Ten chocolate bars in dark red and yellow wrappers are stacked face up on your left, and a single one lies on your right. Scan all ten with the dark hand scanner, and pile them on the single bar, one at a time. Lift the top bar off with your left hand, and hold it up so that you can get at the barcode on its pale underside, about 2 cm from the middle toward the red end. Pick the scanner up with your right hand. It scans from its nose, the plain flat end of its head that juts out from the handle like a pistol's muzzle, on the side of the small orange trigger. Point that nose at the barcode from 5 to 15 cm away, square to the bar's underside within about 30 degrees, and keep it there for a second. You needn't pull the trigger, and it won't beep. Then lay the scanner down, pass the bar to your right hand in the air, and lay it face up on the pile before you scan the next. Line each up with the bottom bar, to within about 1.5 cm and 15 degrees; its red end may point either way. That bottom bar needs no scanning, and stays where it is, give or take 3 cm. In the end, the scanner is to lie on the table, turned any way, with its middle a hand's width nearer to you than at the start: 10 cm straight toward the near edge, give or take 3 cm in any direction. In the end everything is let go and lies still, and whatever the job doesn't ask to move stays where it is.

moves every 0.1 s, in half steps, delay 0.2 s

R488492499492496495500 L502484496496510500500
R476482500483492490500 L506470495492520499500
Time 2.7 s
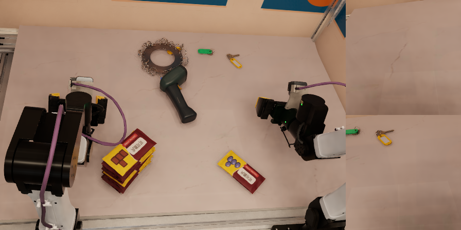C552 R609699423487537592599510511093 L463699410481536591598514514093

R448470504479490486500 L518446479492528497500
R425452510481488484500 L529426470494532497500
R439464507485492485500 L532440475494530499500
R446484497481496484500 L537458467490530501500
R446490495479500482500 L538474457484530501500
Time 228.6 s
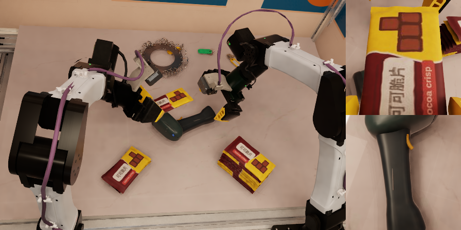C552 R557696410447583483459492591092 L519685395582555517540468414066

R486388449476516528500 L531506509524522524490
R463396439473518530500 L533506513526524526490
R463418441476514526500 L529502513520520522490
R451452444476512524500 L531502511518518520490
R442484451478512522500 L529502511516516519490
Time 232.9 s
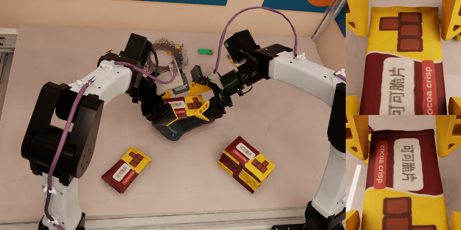C552 R541685399425564480478505598066 L529687398571569515523498403067

R512498501 L475488490
R529496488 L452492470498492502500
R544492476 L436494450500482500500
R540488479 L442492451502482500500
R540484477502508502490 L446500449504476500500
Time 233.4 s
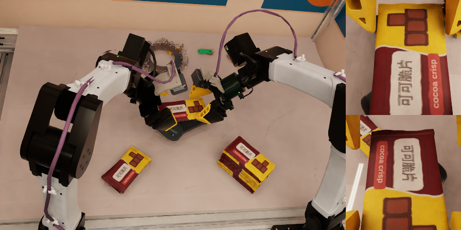C552 R543686396426564479477506597066 L526687396570570515525496403093

R541490469500516502490 L448510453504468500500
R543496462500520502490 L440526447502462502500
R541490467502528502490 L440528451504458502500
R536488477506534503490 L443526459508456503500
R534492483506538503490 L445530463506456503500
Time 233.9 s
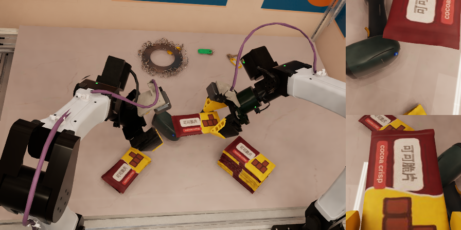C552 R552686386426564481481507598066 L516690382566571523538494408093

R535496485506542501490 L445536463506454503500
R533496487506544499490 L445538463506452503500
R531498489506542497490 L445540463506454503500
R531496485506544497490 L449544463506454503500
R532498481504546498490 L451550466506452503500
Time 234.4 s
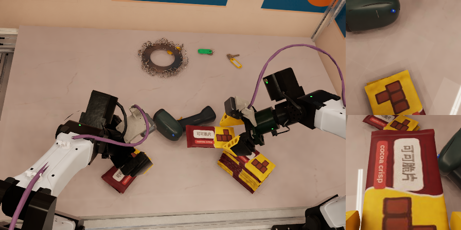C552 R561685375423563495500507600066 L507698370558573537558495419093

R532500483504544498490 L457550468506454503500
R534500479504548498490 L464546479506458503500
R536500479504552498490 L469538491506460503500
R531500489504546498490 L474530502506466503500
R533502495502546496490 L479516508508474503500
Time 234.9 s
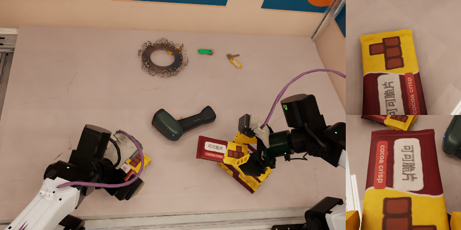C552 R567685363423563511518505598066 L500707360547574549575497434093

R532510499499546494490 L483506515508482501500
R535516493497544492490 L487500515510486501500
R534512499499542494490 L491500515510490499500
R529508511501540494490 L491500513510492499500
R527510516501538494490 L491502511508494501500
